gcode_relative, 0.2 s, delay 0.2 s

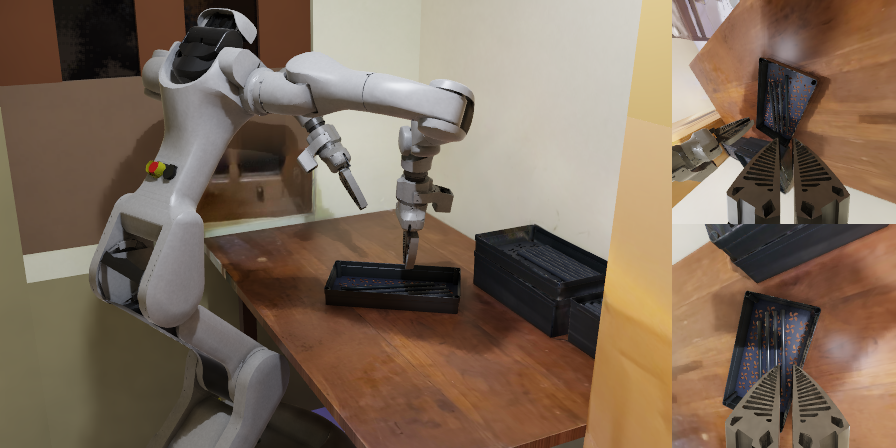R 380 -261 127, 11 13 -99, -68 -71 -17, 19. L 468 -46 214, 1 -64 -77, 63 61 -49, 22. Base. Camera -1151 -1239 888, 74 58 -34, 62 -78 0

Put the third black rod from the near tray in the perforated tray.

T1 G91 G1 X0.0 Y-0.1 Z0.5 A0.0 B0.0 C0.0 S19.8
T2 G91 G1 X0.0 Y0.0 Z0.0 A0.0 B0.0 C0.0 S22.6
